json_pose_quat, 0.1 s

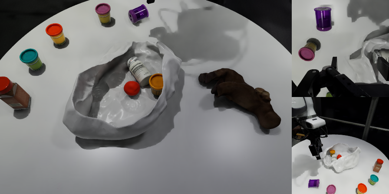R 495 39 175, 6 -21 -98, 83 55 -7, 67. Camera 1008 52 563, -46 0 -89, -1 100 0
{"arm": {"position": [0.495, 0.039, 0.175], "rotation": [0.075, 0.465, 0.879, -0.078], "gripper": 0.067}}

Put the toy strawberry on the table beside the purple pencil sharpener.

{"arm": {"position": [0.549, 0.035, 0.171], "rotation": [0.073, 0.472, 0.874, -0.083]}}
